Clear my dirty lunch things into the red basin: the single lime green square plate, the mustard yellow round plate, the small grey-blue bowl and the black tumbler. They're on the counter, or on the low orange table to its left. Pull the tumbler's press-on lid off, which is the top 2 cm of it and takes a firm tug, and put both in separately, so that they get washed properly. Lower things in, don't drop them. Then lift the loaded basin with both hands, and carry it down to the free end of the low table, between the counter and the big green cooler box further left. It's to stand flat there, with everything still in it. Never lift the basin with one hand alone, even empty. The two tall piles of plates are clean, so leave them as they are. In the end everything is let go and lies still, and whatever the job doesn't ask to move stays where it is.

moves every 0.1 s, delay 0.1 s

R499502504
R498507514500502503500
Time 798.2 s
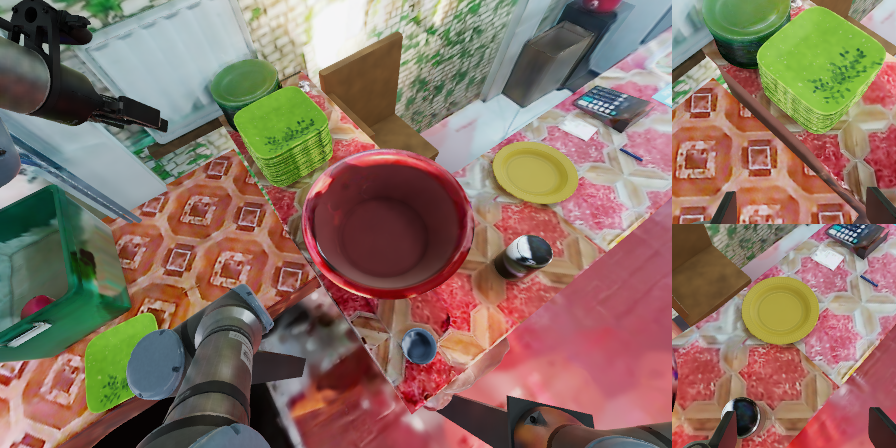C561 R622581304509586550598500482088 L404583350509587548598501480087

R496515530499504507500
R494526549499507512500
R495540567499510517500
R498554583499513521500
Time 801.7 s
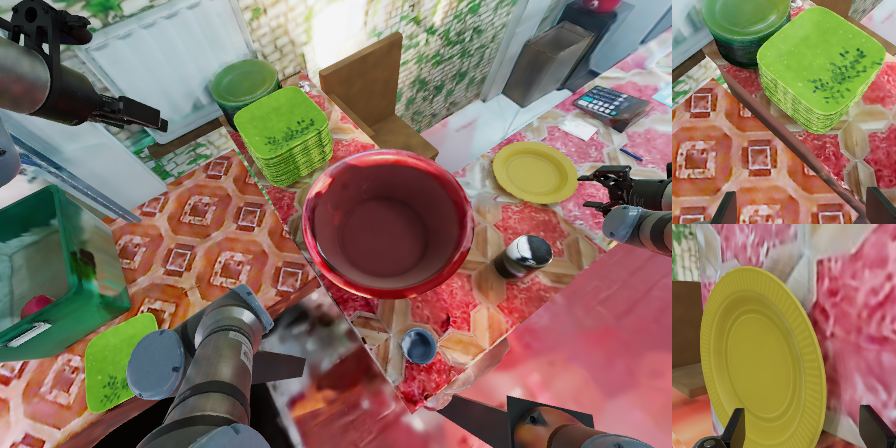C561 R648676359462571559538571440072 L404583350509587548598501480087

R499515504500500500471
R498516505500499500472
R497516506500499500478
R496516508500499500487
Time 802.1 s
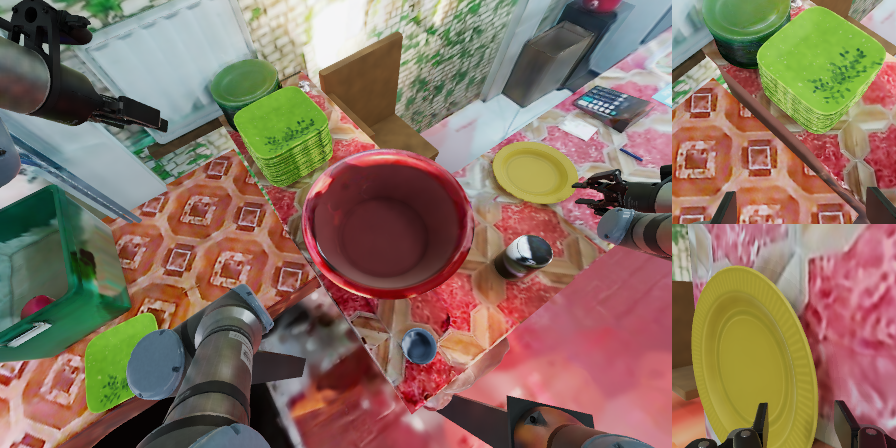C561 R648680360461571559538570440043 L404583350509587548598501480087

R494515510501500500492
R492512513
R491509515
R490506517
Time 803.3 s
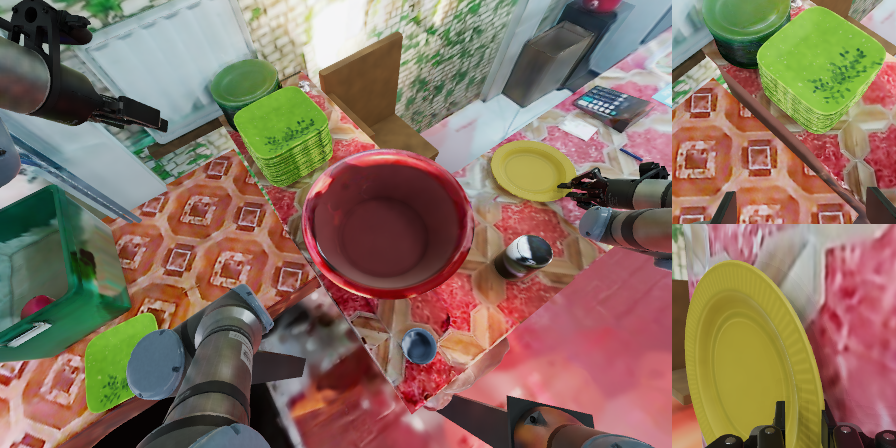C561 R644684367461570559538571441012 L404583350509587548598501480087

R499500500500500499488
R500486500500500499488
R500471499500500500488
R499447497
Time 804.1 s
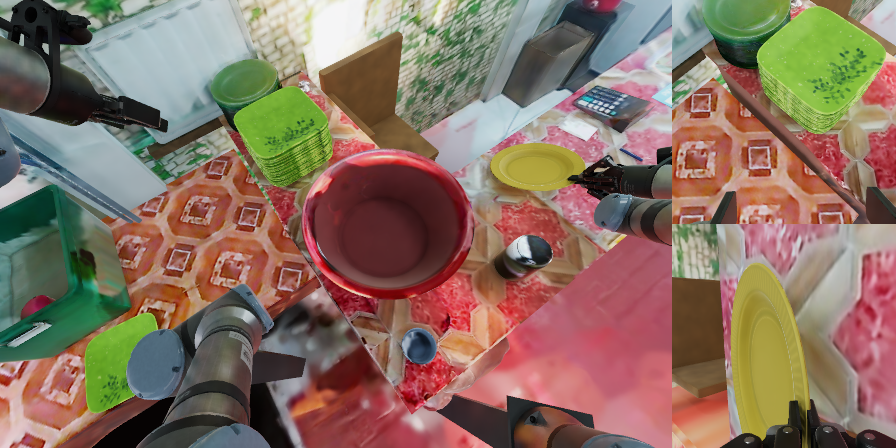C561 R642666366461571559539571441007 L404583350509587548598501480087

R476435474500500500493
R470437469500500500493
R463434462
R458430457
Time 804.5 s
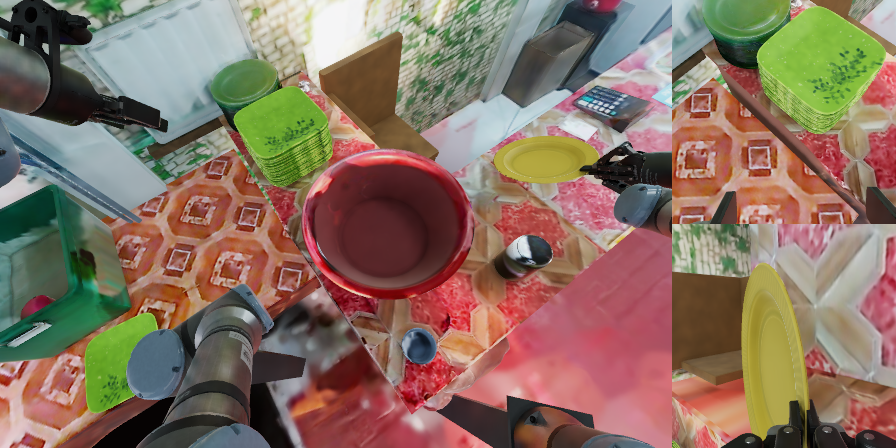C561 R634648358461571559539571441006 L404583350509587548598501480087

R466446465
R465445463
R463444461
R459438458
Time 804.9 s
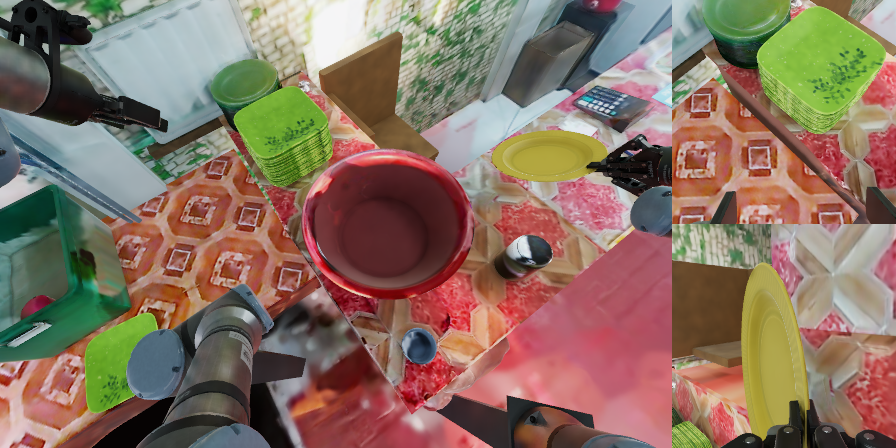C561 R627636350461571559539571441006 L404583350509587548598501480087

R456433454
R465448464
R464447462
R463445461
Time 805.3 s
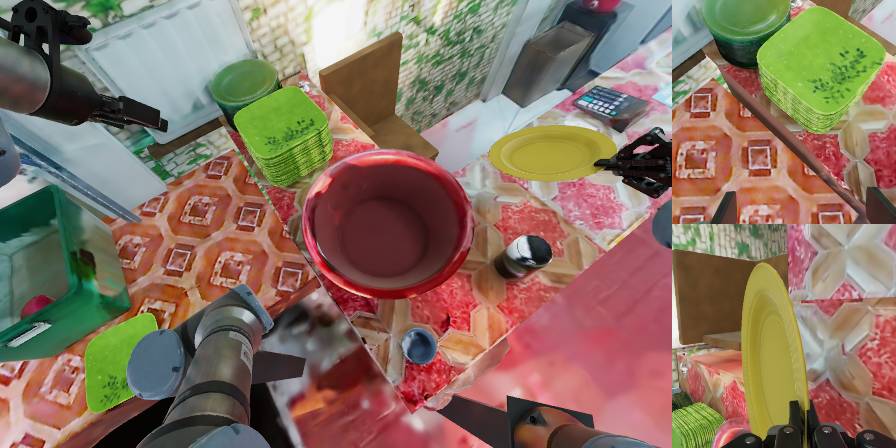C561 R616620340461571559539571441006 L404583350509587548598501480087

R459439457
R456433454
R466448463
R477464474
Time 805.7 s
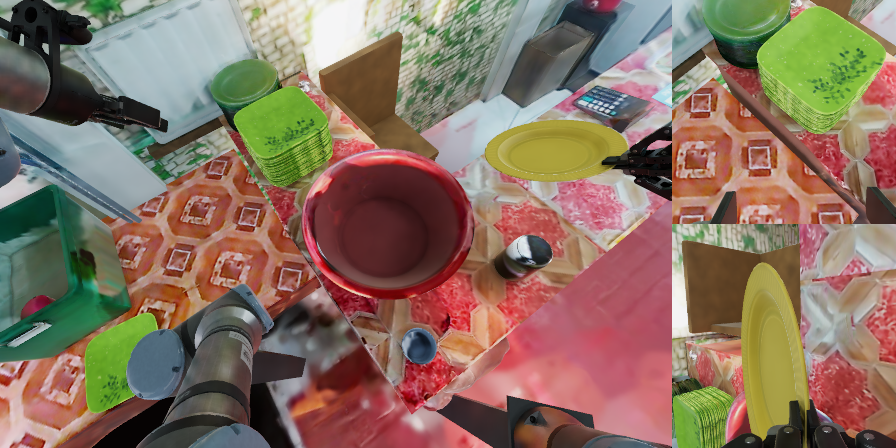C561 R607607331461571559539570441006 L404583350509587548598501480087

R487478485
R494489492
R497494496
R499497498
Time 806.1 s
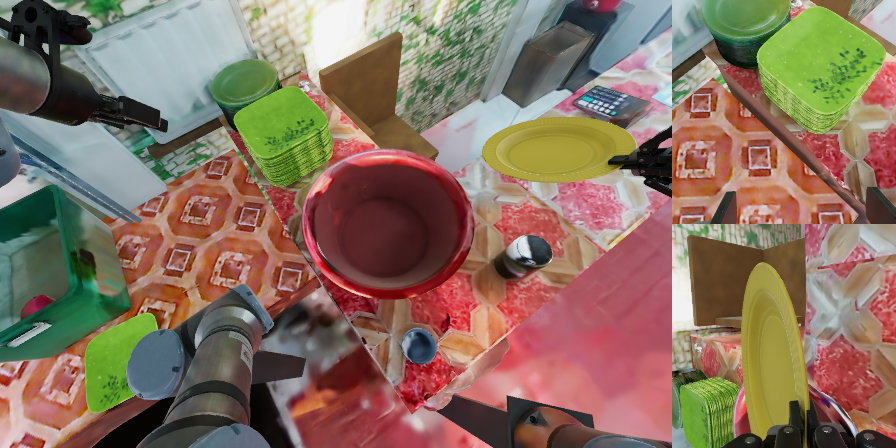C561 R604602327461571559539571441006 L404583350509587548598501480087

R500498499
hold
hold
hold
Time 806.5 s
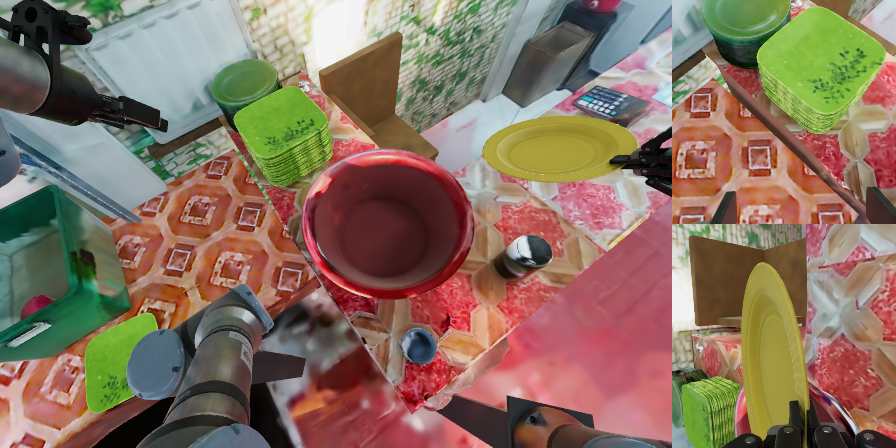C561 R603602327461571559539571441006 L404583350509587548598501480087

hold
R495503503499499500493
R480509510498496499493
R457518518496492498493
R428528526494488497493
R399537530492483495493
R373546528491480494493
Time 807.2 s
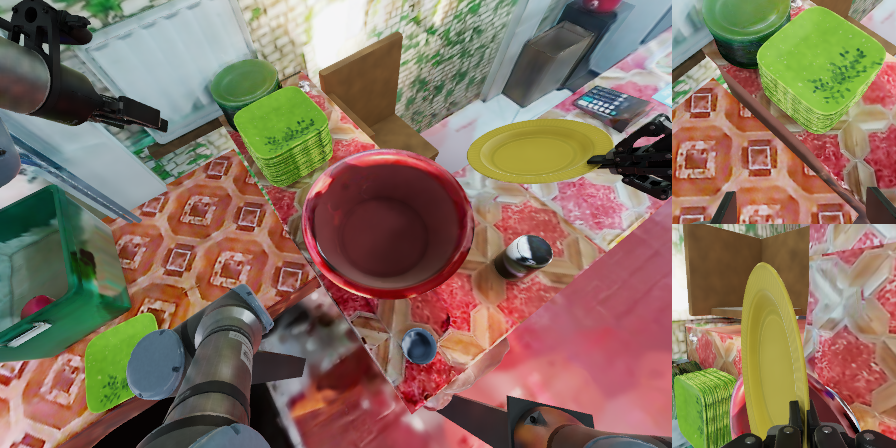C561 R592606332458574554544568441006 L404583350509587548598501480087

R395537520493483495493
R382541513493482494493
R374543503493481492493
R399535500495485494493
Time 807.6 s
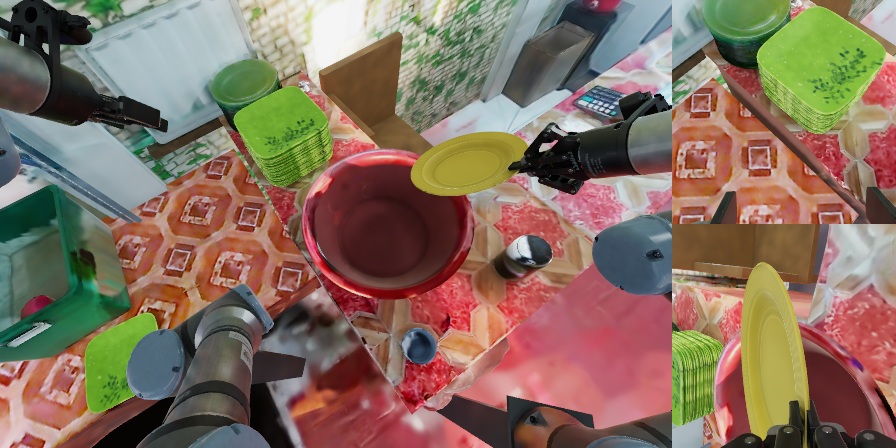C561 R560618337455579540558561445007 L404583350509587548598501480087

R392537492495484493493
R394536485496484493493
R399534481497485493493
R417528482498487494493
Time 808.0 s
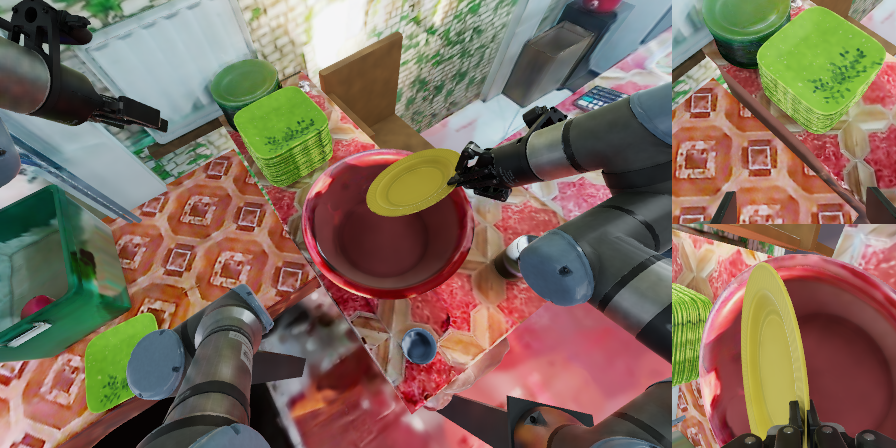C561 R538625335454583532567556450007 L404583350509587548598501480087

R443519486499491496493
R466512491499495498493
R482506495
R491503498
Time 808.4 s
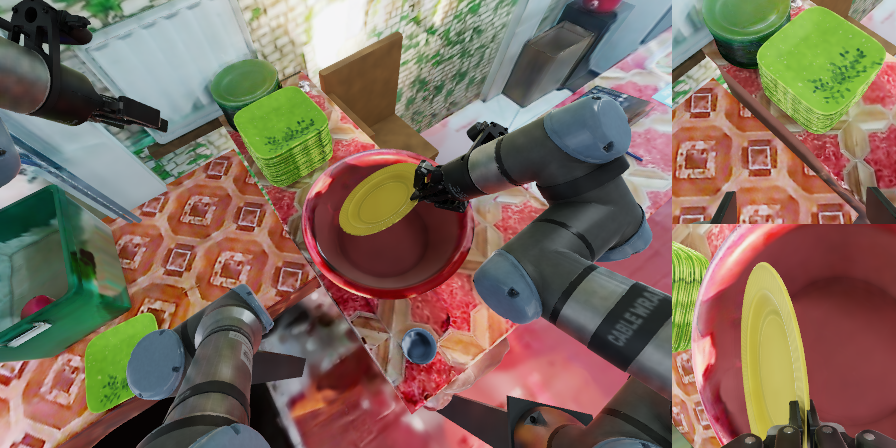C561 R525630332455585528572553455007 L404583350509587548598501480087

R495502499
R497501499
hold
hold
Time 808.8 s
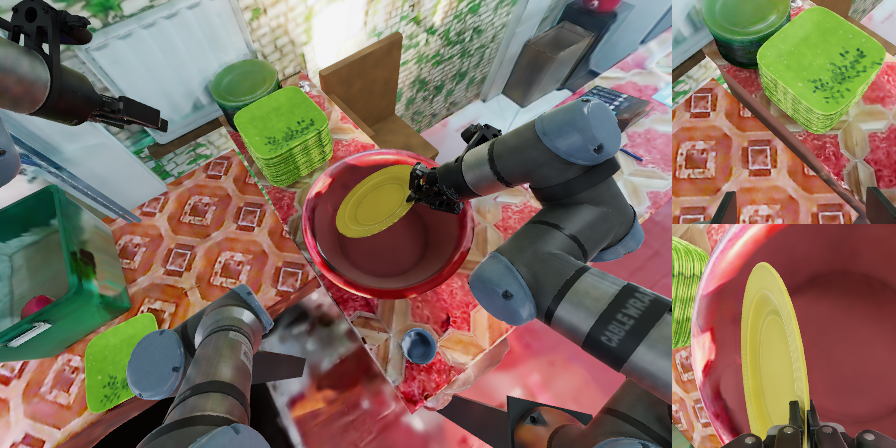C561 R524630331455585528572553455007 L404583350509587548598501480087

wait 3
R501506500
R501512500
R501518500
R501522500
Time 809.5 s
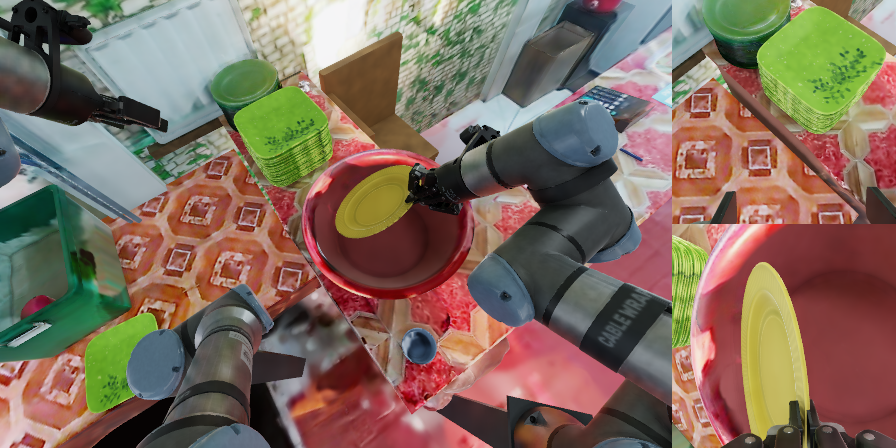C561 R524632331455585528572553455007 L404583350509587548598501480087

R501523500
R501524500
R501524500
R501525500
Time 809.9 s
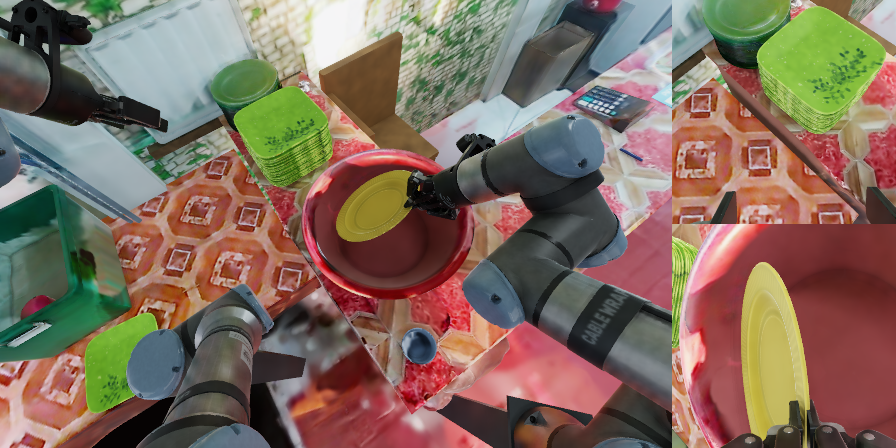C561 R524638332455585528572553455007 L404583350509587548598501480087

R501525500
R501525500
R501525500
R501525500
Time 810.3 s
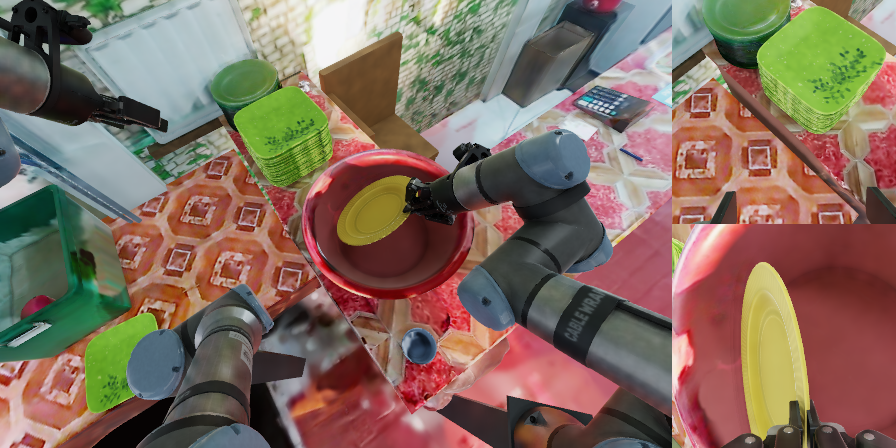C561 R524643332455585528572553455007 L404583350509587548598501480087

R501525500500500499493
R501525500
R501525500499500498493
R501525500
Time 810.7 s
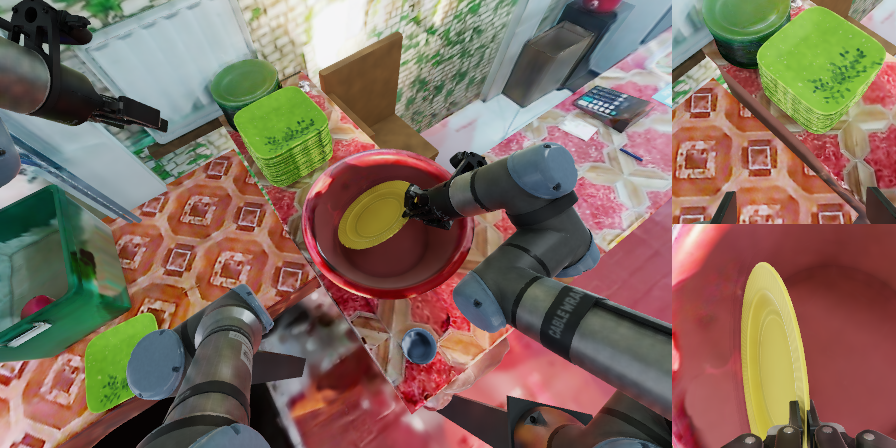C561 R524649332455585528572553455007 L404583350509587548598501480087

R501525499499500497493
R502525498498500497493
R504524497498500496493
R505524497498500496493
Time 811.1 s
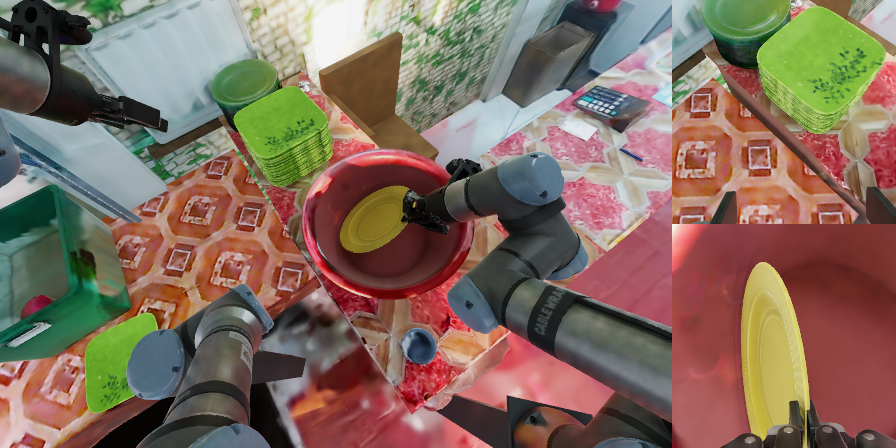C561 R524655331458587527573550454007 L404583350509587548598501480087

R506524496498500496493
R507524495497500496493
R508524494497499495493
R509524494496499495493
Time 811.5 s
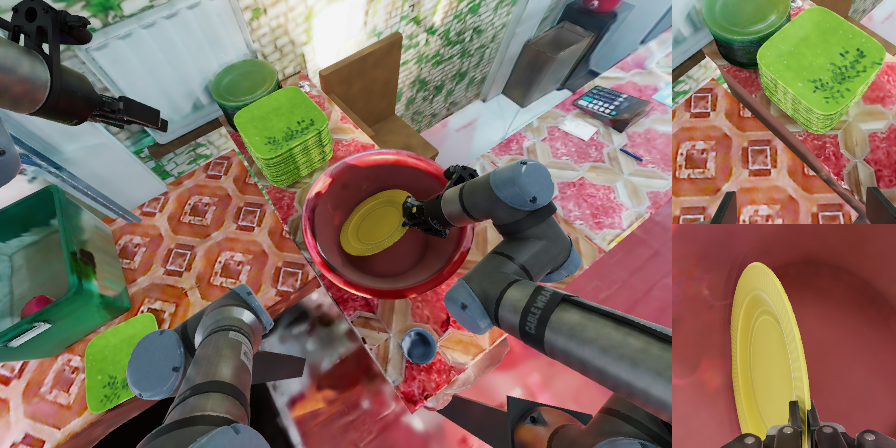C561 R525660331460588525575547453007 L404583350509587548598501480087

R509524494496499494493
R510525493496500494492
R510525494496500493492
R510525494495500493491
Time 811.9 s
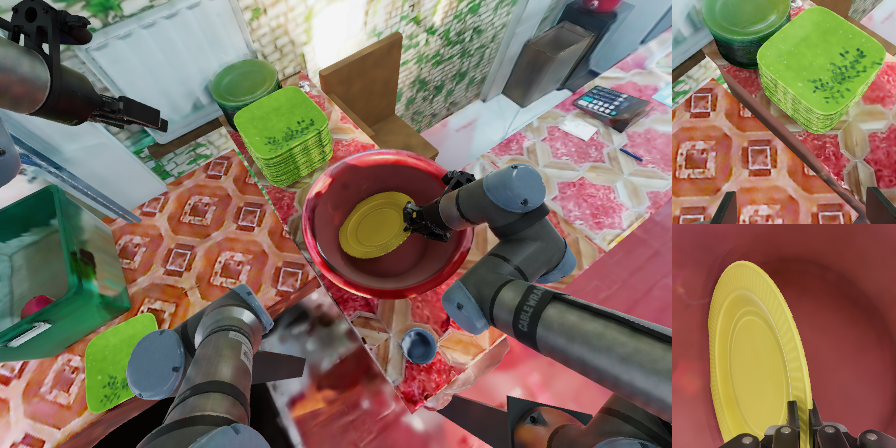C561 R527666329464591522577542452010 L404583350509587548598501480087

R509525494495500492490
R509525494494500491490
R507525495494500490490
R507525495493500489490
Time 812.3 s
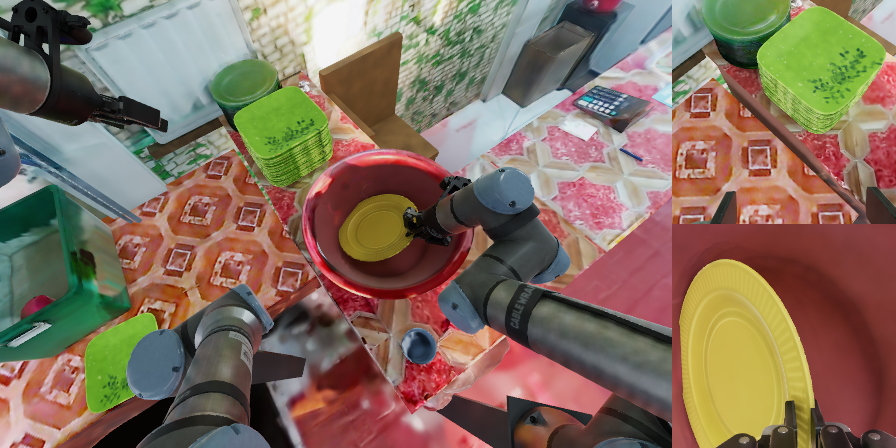C561 R529671328471594518580535450013 L404583350509587548598501480087

R505520496495500492487
R504514497496500494486
R502508498498500497515
R502504498498500498515
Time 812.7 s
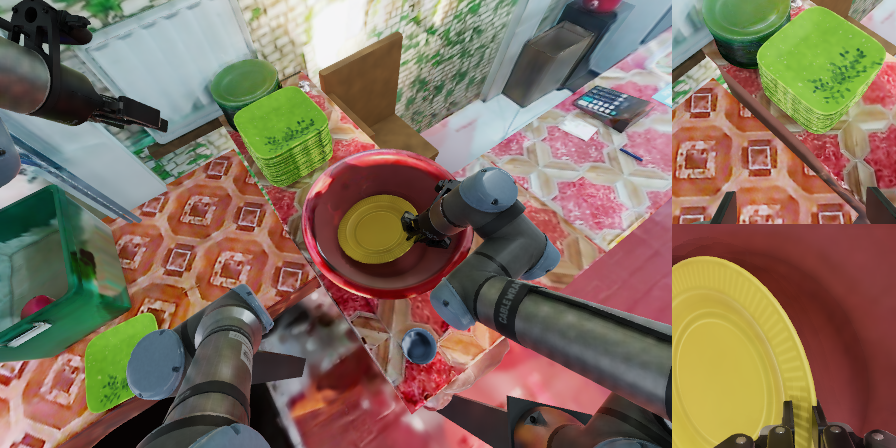C561 R530675328476596515581529449015 L404583350509587548598501480087

R501502499499500499515
R501502499499500499515
R501483499500500499517
R500463500
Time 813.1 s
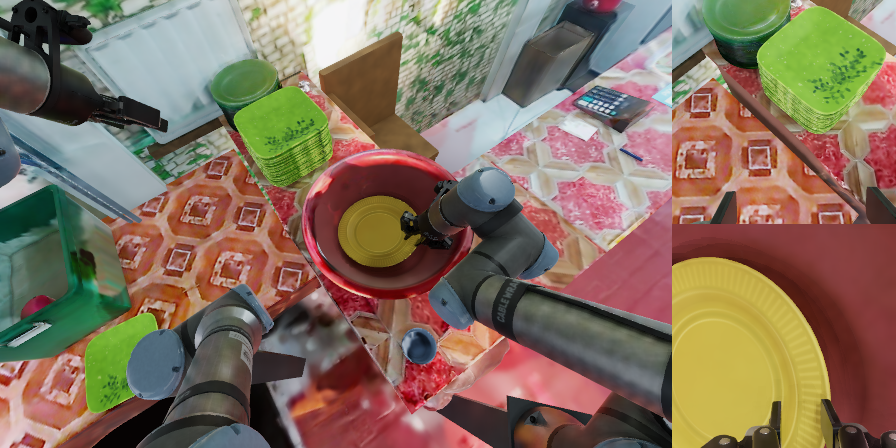C561 R531675327477596514582527449030 L404583350509587548598501480087

R500445500500500500526
R500432500500500500526
R500426500500500501540
R500423500500500501540
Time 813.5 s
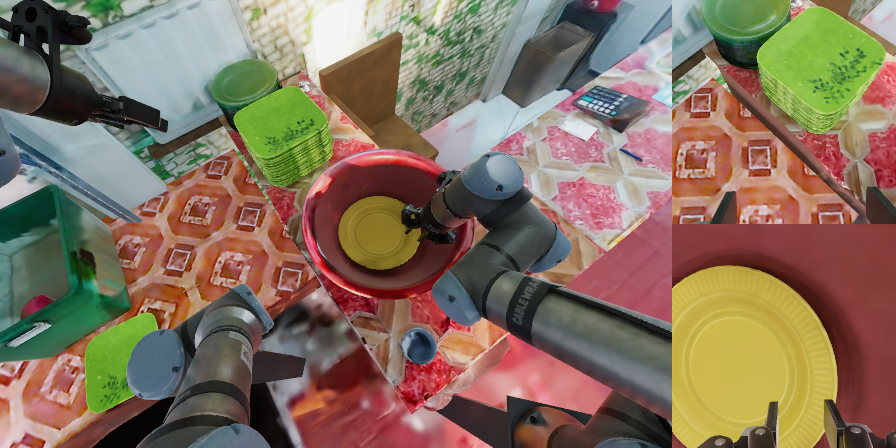C561 R530662327477596514582527449044 L404583350509587548598501480087

R500421500500500501540
R501420500500500500531
R501439499500500500522
R501458499500500500514
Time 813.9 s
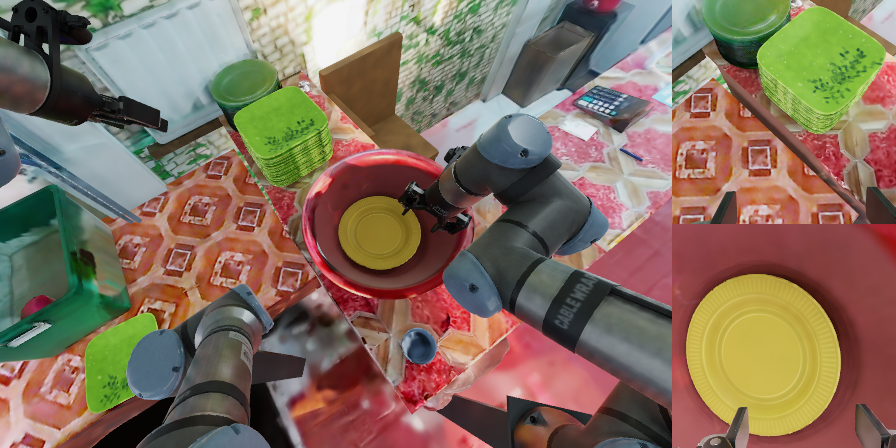C561 R530644328477596514582527449081 L404583350509587548598501480087

R501475499501500500507
R501487500
R501493500
R500497500
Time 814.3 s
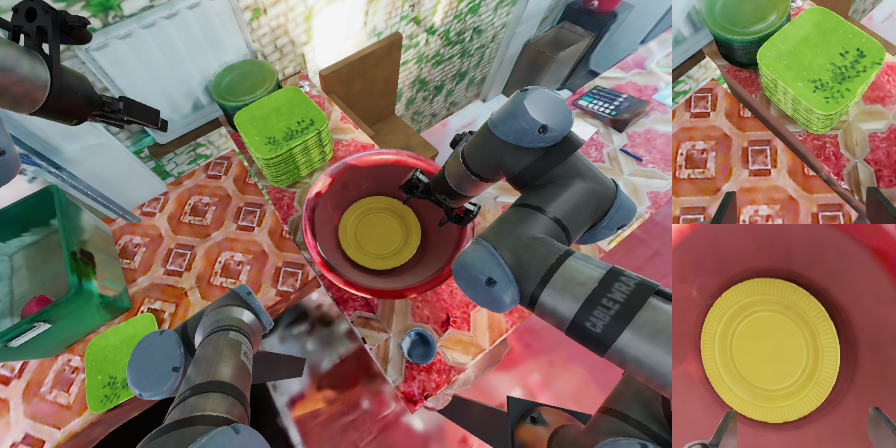C561 R530638327477596514582527449087 L404583350509587548598501480087

hold
hold
hold
hold
